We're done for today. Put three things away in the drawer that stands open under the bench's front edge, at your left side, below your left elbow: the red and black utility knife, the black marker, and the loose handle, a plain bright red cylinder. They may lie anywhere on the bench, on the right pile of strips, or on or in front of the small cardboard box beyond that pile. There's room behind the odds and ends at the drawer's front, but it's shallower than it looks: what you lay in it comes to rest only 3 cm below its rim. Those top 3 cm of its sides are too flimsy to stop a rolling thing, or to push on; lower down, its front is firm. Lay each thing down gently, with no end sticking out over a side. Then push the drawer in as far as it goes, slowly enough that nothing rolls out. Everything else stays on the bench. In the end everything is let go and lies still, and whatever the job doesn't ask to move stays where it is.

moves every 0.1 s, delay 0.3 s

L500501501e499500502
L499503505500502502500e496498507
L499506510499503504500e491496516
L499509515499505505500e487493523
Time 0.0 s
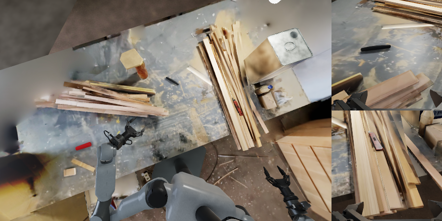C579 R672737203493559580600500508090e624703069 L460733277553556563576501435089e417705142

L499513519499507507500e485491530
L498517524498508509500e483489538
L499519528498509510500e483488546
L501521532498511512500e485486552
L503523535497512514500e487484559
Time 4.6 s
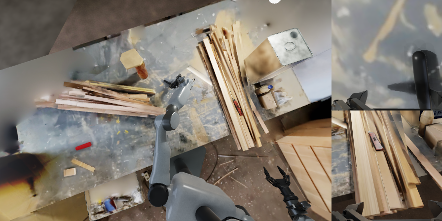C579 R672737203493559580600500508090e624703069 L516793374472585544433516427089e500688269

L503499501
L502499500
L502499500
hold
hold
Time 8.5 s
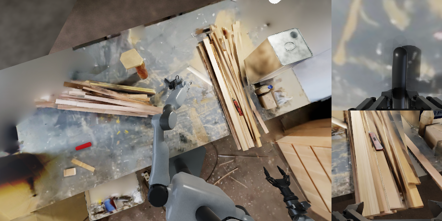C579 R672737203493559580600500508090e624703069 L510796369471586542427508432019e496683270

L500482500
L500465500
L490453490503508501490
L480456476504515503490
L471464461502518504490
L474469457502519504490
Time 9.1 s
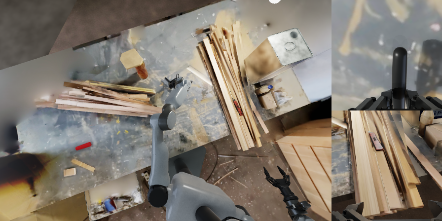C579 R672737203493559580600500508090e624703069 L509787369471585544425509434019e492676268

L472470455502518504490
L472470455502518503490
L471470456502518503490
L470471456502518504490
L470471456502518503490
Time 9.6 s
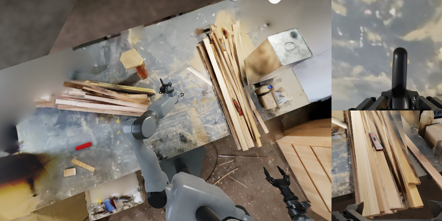C579 R672737203493559580600500508090e624703069 L495767352481580557408506461019e467648256

L470471456502517503490e450478442
L469471457503517503490
L471471457503517502490
L468470457503517503490
L468470458503517503490
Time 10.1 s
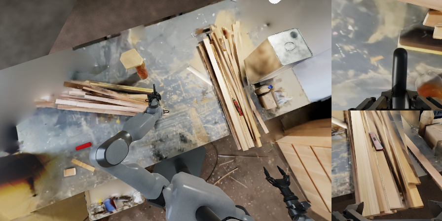C579 R672737203493559580600500508090e624703069 L479751332497575566400500494019e443632231

L466470459503516503490
L465470459504516503490
L465470460504516503490e515478443
L465470460503516503490e518482450
L463470461504515504490
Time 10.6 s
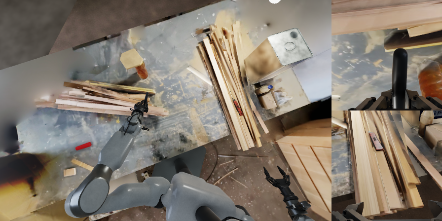C579 R672737203493559580600500508090e624703069 L465735311515572568404494528019e435622197

L462469463505515504490
L464469462504516504490
L463468463504516504490
L475480479503508502490
L488493496e503498497
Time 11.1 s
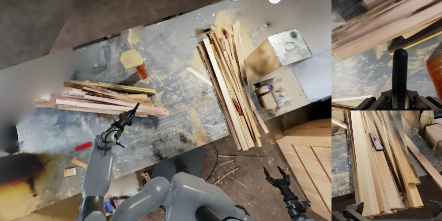C579 R672737203493559580600500508090e624703069 L449720290533569565419485557019e441615173

Le503497504
hold
hold
hold
hold
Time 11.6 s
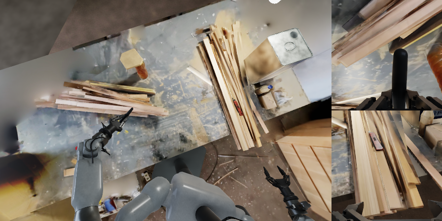C579 R672737203493559580600500508090e624703069 L441714283537568563426481564019e443615166

hold
L497500498e500500499
L487500495500497500490e500501496
L471500491501494501490e500502492
L457501485501491501490e500503487
L446502478501488501490e499505484
L437504469501486501490e500506480
L430507459501485501490e500508478
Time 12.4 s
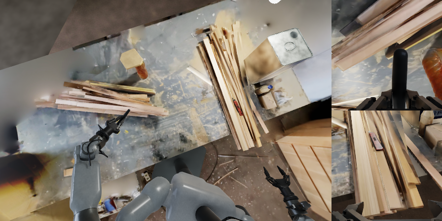C579 R672737203493559580600500508090e624703069 L434714279534568565423481560019e443616164

L426512448501483500490e499509476
L425517437500481500490e500511474
L428523425499480499490e501513472
L434528415498480498490e501514471
L442535405497480497490e501516471
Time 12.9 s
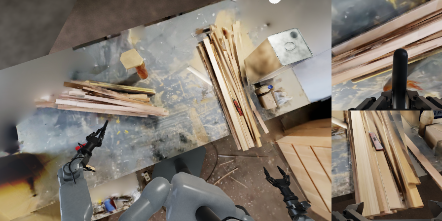C579 R672737203493559580600500508090e624703069 L401719259516567572410480538019e443619154

L453541398496480497490e501517471
L466548393495480496490e502519471
L480551392495481494490e502520472
L494554394495483493490e501521474
L507555396494484492490e502521476
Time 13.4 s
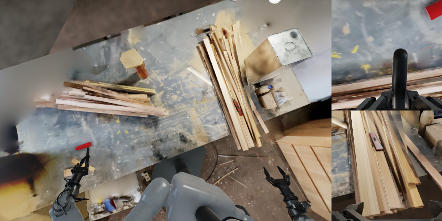C579 R672737203493559580600500508090e624703069 L373736213493571570401485506019e444627139

L518554402494485492490e502521478
L526551411494487492490e503520480
L532547421494489491490e502520482
L535541432495491492490e502518484
L534535443495493493490e502516487
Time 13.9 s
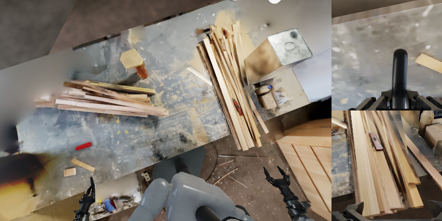C579 R672737203493559580600500508090e624703069 L376762162484579560402497478019e445637127

L530528456496495494490e502513490
L522520469498496495490e501510493
L514512482499498497490e500506496
L505505493e500502498
L500501498
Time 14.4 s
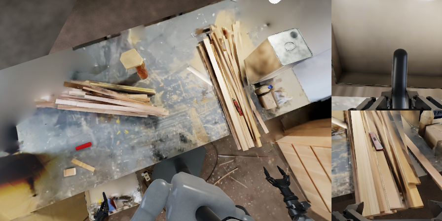C579 R672737203493559580600500508090e624703069 L392780132488585551406507466019e446644121

hold
hold
hold
hold
L499508500e496505499
